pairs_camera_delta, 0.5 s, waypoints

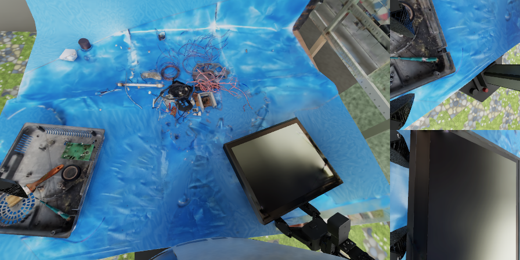R 335 291 641, -34 -27 90, 91 -34 24, 92. L -485 232 444, 39 56 73, -41 82 -41, 92. Camera 679, 9 -41 -91

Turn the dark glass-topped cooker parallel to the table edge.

R: position x=-34 y=-17 z=-1 rotation rx=+0.7 ry=+0.4 rz=+2.6 | L: position x=+0 y=+0 z=+0 rotation rx=+0.2 ry=+0.3 rz=+0.3 grip=-1
